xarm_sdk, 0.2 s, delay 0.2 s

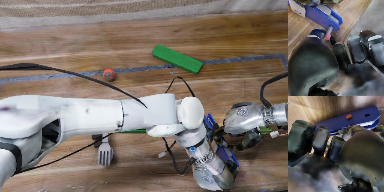R 385 -247 61, -17 19 -97, -73 -69 -1, 0, tips -3 -155 237, -5 -159 236, 5 -144 145, 30 -140 147, 46 -147 132. L 334 -220 35, 37 -66 -65, -92 -21 -32, 13, tips -43 152 230, -42 176 229, -22 150 141, 1 149 140, 15 160 128. Camera 29 42 881, 57 -9 -82, -15 -99 0
right.set_servo_cartesian([384.7, -246.9, 60.9, -179.4, 14.6, -46.4])
right.set_gripper_position(0)
right.move_thumb(-3.0, -154.6, 236.8)
right.move_index(-5.1, -158.9, 236.2)
right.move_middle(4.7, -144.0, 145.3)
right.move_ring(29.8, -139.6, 146.7)
right.move_little(46.4, -147.1, 132.5)
left.set_servo_cartesian([334.2, -219.6, 34.5, -154.0, -43.4, -95.7])
left.set_gripper_position(120)
left.move_thumb(-42.7, 152.5, 230.1)
left.move_index(-42.1, 176.2, 229.2)
left.move_middle(-21.8, 149.7, 141.5)
left.move_ring(0.9, 149.0, 140.3)
left.move_little(15.2, 159.9, 128.1)

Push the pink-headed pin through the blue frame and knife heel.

right.set_servo_cartesian([381.7, -247.8, 56.0, -180.2, 14.7, -46.4])
right.move_thumb(-3.1, -154.5, 236.9)
right.move_little(46.3, -147.3, 132.4)
left.set_servo_cartesian([337.5, -217.7, 33.1, -164.4, -44.7, -88.2])
left.set_gripper_position(0)
